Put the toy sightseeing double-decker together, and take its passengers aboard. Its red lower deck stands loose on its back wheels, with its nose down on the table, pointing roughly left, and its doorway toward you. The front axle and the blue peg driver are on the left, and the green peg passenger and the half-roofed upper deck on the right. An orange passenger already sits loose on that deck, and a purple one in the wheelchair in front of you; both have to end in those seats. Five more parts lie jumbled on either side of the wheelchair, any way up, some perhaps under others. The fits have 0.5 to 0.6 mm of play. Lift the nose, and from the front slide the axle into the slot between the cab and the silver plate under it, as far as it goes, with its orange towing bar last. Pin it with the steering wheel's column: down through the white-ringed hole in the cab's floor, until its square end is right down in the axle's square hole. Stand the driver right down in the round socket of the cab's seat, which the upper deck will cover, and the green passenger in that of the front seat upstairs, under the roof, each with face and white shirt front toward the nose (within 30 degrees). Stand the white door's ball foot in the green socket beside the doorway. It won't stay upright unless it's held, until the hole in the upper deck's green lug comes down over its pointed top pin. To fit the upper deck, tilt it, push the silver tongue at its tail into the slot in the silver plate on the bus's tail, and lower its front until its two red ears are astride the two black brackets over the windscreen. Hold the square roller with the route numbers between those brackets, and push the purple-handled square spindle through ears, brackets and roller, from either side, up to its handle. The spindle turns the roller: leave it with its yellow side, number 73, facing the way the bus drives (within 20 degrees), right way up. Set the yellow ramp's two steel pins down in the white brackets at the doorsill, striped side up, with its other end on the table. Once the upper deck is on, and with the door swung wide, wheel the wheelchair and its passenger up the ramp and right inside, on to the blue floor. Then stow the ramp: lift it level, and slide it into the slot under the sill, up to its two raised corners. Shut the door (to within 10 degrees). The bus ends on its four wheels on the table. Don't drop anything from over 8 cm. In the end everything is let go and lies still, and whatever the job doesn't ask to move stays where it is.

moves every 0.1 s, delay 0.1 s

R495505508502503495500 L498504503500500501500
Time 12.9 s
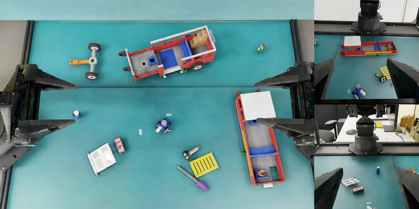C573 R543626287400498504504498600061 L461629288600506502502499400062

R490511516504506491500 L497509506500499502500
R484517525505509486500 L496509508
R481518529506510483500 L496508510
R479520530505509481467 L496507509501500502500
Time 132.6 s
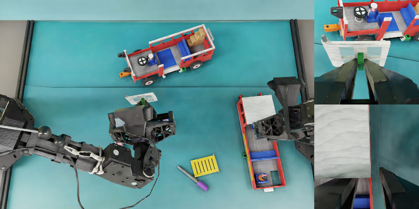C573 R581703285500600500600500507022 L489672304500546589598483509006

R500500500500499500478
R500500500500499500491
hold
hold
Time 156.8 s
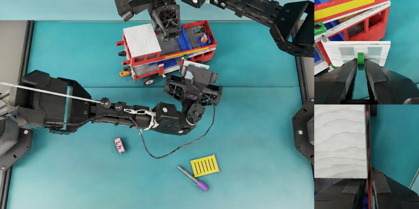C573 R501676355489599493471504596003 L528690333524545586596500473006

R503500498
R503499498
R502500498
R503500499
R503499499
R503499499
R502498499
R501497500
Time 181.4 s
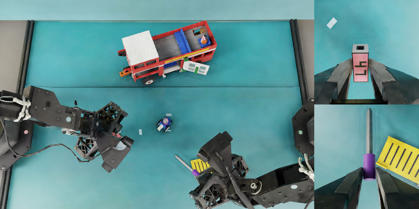C573 R524690257456588518577526559013 L471695285533595502439522424017

R483485514477506507490 L498493517494481488490
R481485516478507509490 L498493517493481488490
R478484518480508514490 L498493517493482488490
R476484520483510517490 L498493518492481488490
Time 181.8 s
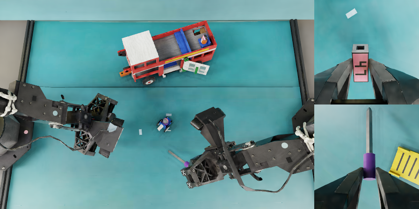C573 R518686262451587497578545544013 L470693290545589503461523411017

R474488524487511518490 L498494518492481488490
R474491527491512519490 L498494518491481488490
R471492531493514520490 L498494518491482488490
R471493532495513520490 L498494518490482488490
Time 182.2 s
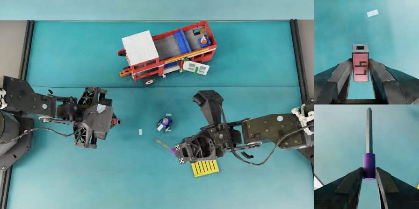C573 R509683271433574493571566526013 L470691295556582505485517403017

R481494521497508513490 L498496513493488492490
R480494521500507514490 L498497514493489492490
R476493524502509516490 L498496516493488491490
R481494519502508513490 L498497513495492493490
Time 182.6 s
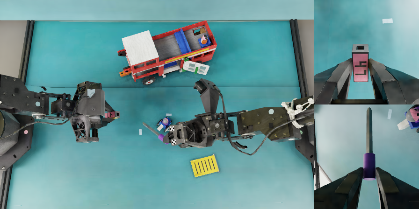C573 R501681280421561500560578515013 L469689299564576509505507400017

R481493518505510512490 L498497514495490493490
R477491517509511513490 L498496514493488491490
R475490518512515512490 L497497518490484490490
R476491518514516510490 L496498519488483489490
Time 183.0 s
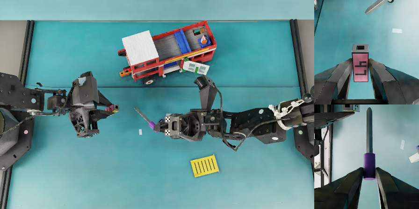C573 R495681288414549515551584515013 L469688303570571511519497402017

R480493518515518507490 L496498519488483489490
R482494518515518505490 L496498519488484489490
R485494516514518503490 L496499518488485490490
R487494514513518501490 L496499519488485490490
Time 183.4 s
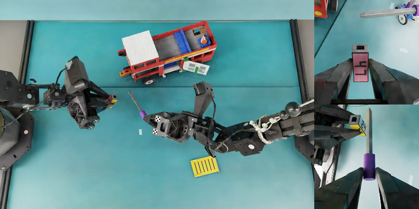C573 R489680295418539541550584521013 L469686309577562516537478410017

R487496518508516501490 L496499518488486489490
R487498523504513502490 L496499517487486489490
R491497517502507502490 L497499517486486489490
R495495511502504502490 L497500518486487489490
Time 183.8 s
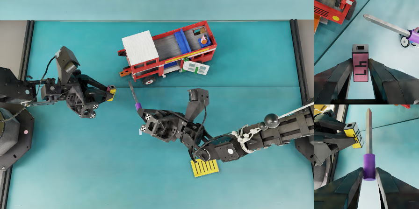C573 R486682301426536557554582519013 L468684314582554521548458423017

R496493505502501502490 L497500517486488489490
R496492502 L496500517486488489490
R496492501 L496500516486489489490
R497493502 L496500516486489488490
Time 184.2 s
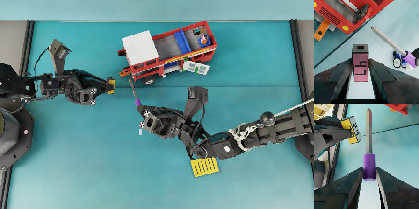C573 R485682303427535558554582519013 L468683319585546524551438440017

R497493502 L498500515485490488490
R498495501 L499499515485490488490
R499496500 L500498516485491487490
R499497499 L502496517485491486490
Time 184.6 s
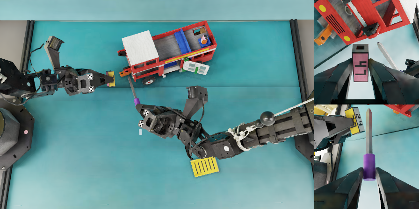C573 R485681303427534559553582519013 L468682324589538527546420461017

R499498499 L502497517485492486490
R499498499 L502497515485493487490
R499498499 L502498514485494486490
L502498514484494486490
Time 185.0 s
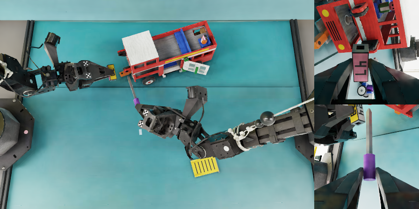C573 R484681303427534559553582519013 L469680328591529529535408483017

L502498513485495487490
L502498512486496487490
L502500511491497491490
L503501511496498495490
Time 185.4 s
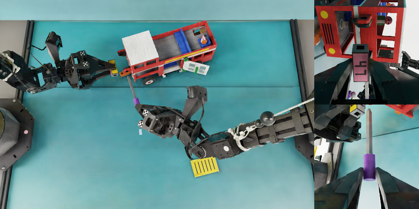C573 R484681303427534559553582519013 L470680331593521530520402504017

L504502511499498498490
L503502509
L501501507
L500501506
